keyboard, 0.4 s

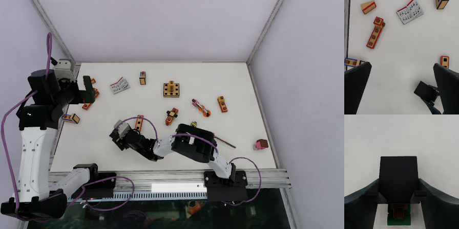R -250 871 355, -81 27 52, 54 1 84, 51. L -343 607 437, 2 50 87, 100 0 -3, 87. Camera 928, 2 88 48, 100 -2 0

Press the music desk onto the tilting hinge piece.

R> d3 f4 s1 x41
